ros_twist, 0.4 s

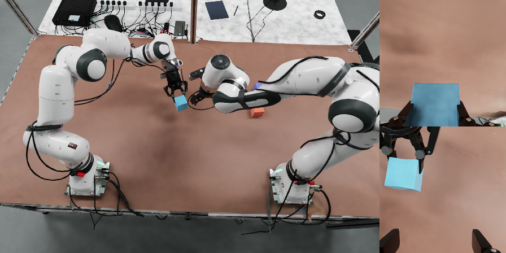R 317 -53 232, 19 12 -97, 51 -86 0, 89. L 384 71 127, -68 -29 -68, 39 -92 1, 54. Camera -313 5 1175, 45 0 -89, 3 -100 1

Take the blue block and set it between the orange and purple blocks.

right_twist: {linear: {x: -0.015, y: 0.039, z: -0.023}, angular: {x: 0.00, y: -0.04, z: 0.06}}
right_gripper: {position: 0.089}
left_twist: {linear: {x: -0.014, y: -0.050, z: 0.002}, angular: {x: 0.02, y: -0.01, z: 0.14}}
left_gripper: {position: 0.013}
